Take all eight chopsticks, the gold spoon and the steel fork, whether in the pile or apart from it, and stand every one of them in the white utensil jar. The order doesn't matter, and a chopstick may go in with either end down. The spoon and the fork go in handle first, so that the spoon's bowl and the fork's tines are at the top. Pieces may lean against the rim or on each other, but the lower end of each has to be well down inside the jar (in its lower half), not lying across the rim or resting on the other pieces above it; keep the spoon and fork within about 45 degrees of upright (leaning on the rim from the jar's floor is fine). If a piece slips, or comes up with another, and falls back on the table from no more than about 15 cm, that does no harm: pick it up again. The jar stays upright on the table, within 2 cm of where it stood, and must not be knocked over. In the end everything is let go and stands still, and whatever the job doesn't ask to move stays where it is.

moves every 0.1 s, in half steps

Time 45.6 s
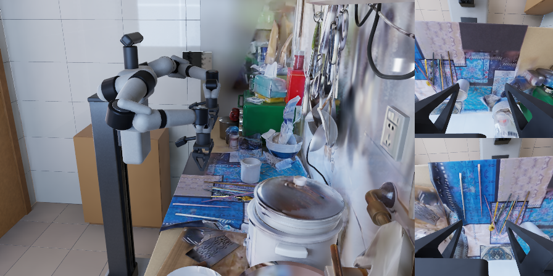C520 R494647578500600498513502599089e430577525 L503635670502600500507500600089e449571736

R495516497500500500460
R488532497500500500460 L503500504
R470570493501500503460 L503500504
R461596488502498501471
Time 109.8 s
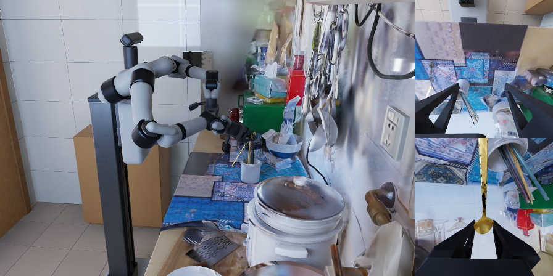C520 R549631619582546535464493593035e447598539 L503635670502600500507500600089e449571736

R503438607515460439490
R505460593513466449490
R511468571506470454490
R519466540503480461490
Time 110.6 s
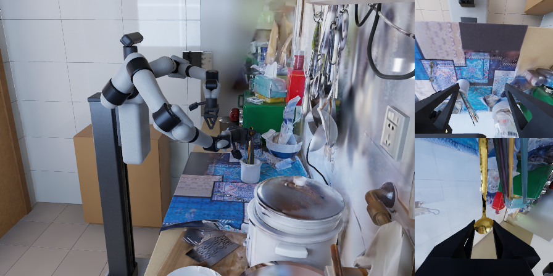C520 R550632639578502562438508578035e463588552 L503635670502600500507500600089e449571736

R490570498
R488562501
R488554503
R493532506
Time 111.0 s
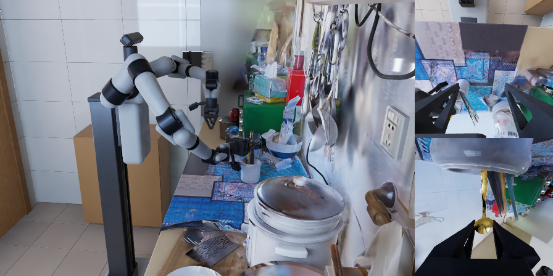C520 R549645637578502562438508578035e465592557 L503635670502600500507500600089e449571736

R495518506
R494506508e510492516
R495502506e510490511
R500494504
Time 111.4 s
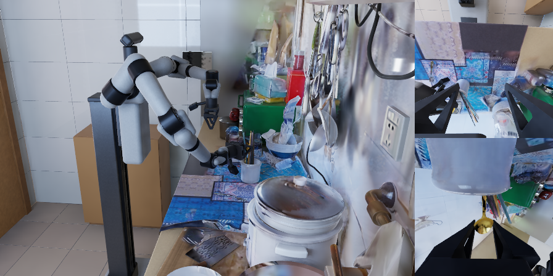C520 R546649638577503564436507576035e466593559 L503635670502600500507500600089e449571736

R506488501
R504492502
R504494502
R504494502
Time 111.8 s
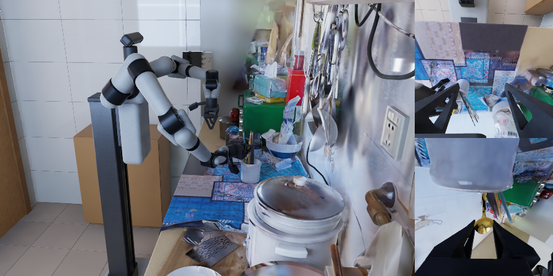C520 R546648638577503564436508576035e466593559 L503635670502600500507500600089e449571736

R502496501
hold
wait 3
R500500500500500500518
R500500500500500500518
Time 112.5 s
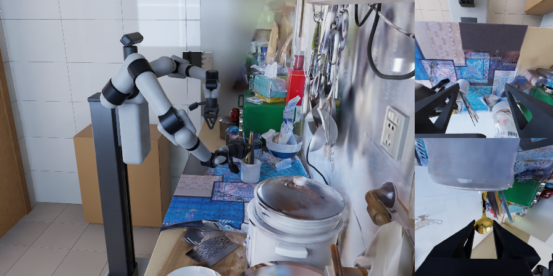C520 R547647638577502564436507577036e466593559 L503635670502600500507500600089e449571736

R500500500500500500516
R500502500e514482518
R497504492499506511500e515466511
R492506489496508518500
